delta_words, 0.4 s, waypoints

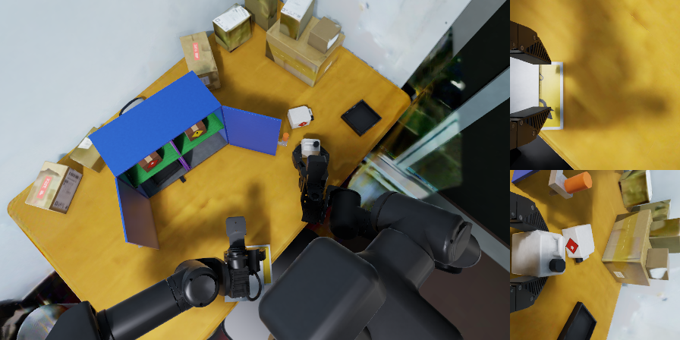R 180 975 385, 6 50 87, 100 0 -6, 58. L -29 971 52, -1 99 17, 100 0 5, 61. Camera 1028, 0 95 31, 100 0 0

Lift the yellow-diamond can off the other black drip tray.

R down 13 near 2 tipnear 1 open 30 L left 1 down 1 close 1
